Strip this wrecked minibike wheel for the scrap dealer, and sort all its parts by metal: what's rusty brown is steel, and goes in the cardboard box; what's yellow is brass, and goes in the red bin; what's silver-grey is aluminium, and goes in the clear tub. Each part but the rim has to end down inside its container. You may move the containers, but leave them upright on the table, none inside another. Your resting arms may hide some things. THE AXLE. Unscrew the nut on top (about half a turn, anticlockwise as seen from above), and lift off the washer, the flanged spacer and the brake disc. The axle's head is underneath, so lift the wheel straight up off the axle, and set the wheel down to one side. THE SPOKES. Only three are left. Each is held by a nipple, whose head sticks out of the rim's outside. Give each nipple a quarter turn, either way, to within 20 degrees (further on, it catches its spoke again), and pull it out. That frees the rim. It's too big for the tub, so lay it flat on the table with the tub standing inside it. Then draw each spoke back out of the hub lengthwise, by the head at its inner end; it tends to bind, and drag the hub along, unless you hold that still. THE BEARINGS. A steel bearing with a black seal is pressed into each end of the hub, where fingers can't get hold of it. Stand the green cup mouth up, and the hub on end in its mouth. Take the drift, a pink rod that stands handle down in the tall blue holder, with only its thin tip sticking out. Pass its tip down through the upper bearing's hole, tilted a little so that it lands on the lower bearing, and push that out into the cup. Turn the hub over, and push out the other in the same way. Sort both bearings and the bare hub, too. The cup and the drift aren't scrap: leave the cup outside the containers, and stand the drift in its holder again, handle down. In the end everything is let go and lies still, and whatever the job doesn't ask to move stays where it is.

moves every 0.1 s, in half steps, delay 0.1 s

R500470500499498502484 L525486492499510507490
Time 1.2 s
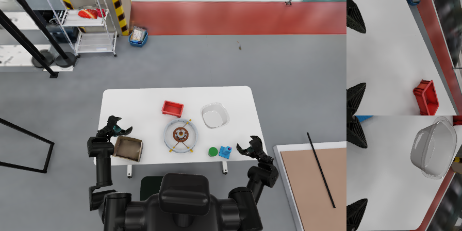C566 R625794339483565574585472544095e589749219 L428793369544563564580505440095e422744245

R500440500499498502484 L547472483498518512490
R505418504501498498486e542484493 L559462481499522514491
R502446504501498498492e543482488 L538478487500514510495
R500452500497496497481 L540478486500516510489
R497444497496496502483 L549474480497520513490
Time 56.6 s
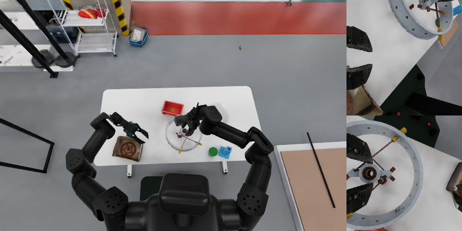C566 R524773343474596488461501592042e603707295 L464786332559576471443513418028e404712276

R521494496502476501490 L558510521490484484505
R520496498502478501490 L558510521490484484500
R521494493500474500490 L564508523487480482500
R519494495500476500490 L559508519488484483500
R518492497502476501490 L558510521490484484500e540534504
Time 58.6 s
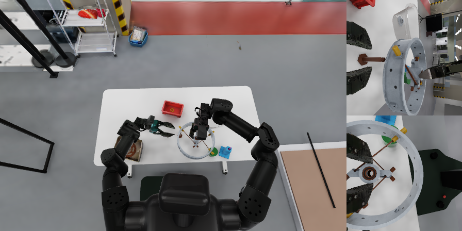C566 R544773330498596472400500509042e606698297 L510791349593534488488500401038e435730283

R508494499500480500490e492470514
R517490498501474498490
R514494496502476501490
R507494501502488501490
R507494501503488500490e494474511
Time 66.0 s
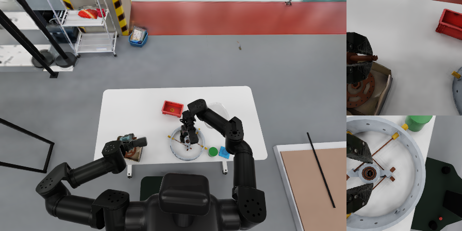C566 R532797333507596474403500474042e576702306 L439782335502587549518547414012e386699251

R501504496498500499515e498512496 L485504493502496507490
R499504494498500499515 L479502494504496508490
R500502497500500500514 L479504491504496511490
R500500500500500500507 L483504492502498510490
L491502495502498504490
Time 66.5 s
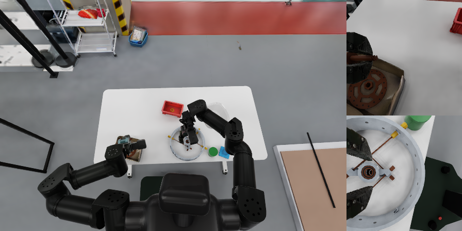C566 R531798332507596473404499474055e575703305 L434783333493586551517551416012e386701251

L490498500502498504490
L488500496503498505490
L490500497503498505490e503512497
L491502495501498506490
L499504494
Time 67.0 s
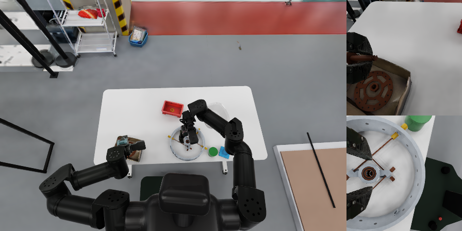C566 R532798332507596473403500474055e576703305 L430783333487584552517554417012e387702251

L504502498
L504498501
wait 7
R503474497501506498500 L500526500
R506446492501510498500 L499552502
R517452488503522500500 L498570496
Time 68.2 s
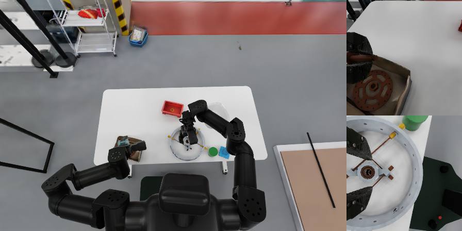C566 R532793331507596472403501477055e582702304 L430787333487584553516554418012e388704251

R522474482504534501500 L498570496
R527490473503536500494 L499546494
R524494470503536500494 L499518494
R521496468504536498492 L500504500500500500514
R522496469504536498494e571512457 L498502499500500500512
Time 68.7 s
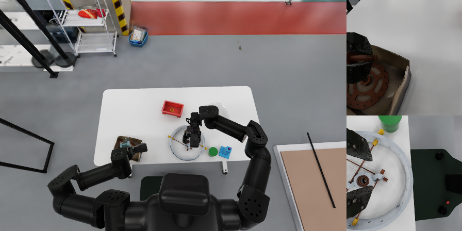C566 R536790326500597475400502507051e600700299 L431796333487584552517554417012e389708251

R522496469503536500493e565514454 L498502499500500500510
R522496469504538501495
R521496471504536501493
R521496471503536500495
R523498472504536498493
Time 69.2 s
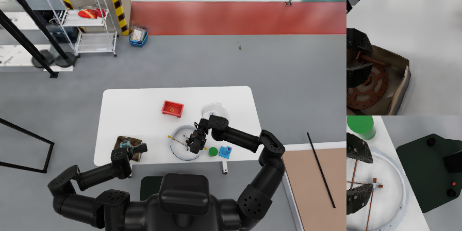C566 R541789319493598479408502540043e615701289 L431796333487584552517554417023e389709251

R521496471504536498495
R520496472503534500493
R519496477503528500495
R515498481503522500500
R507498488502512501500
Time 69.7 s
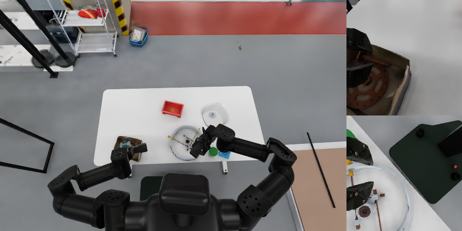C566 R546788312488598485425501566035e624701280 L430796333487584552517554417023e389709251

R508498491500510500500
R509498492501514498500
R509498489503516500500e512508479
R510498488503516500500e513508477
R510500488501514498500
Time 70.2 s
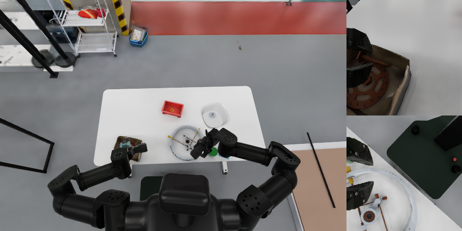C566 R548787310487598488433500575034e627701276 L430796333487584552517554417023e389709251

R505500494500508500500
hold
hold
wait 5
R502514501 L500474500
R499528502 L500452500
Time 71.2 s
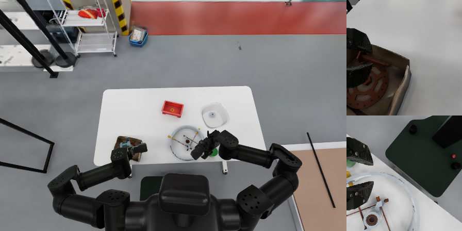C566 R549788309486598488436500577034e628702274 L430795332487585552517553417023e389708251

R500524500 L501456506
R498520496500500500500 L501462506
R498520499 L502464501
R500520497 L503464503
R500516500500502500500 L503470503
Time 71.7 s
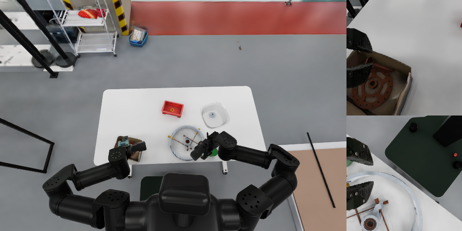C566 R549793309486598489437500577034e627703274 L430786332487585552517553417023e387704251

R497512500 L500478503
R498512499 L500488503
R498514499 L500494503
R500518500 L502496501
R498518499 L502496501
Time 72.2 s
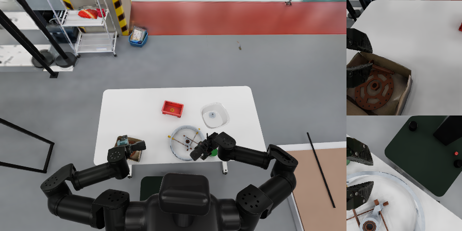C566 R549797309486598489437500578034e627704274 L430783333487585552517553417023e387702251

R498516499 L502496501
R498510499
R498504499
hold
R497502500500500500466
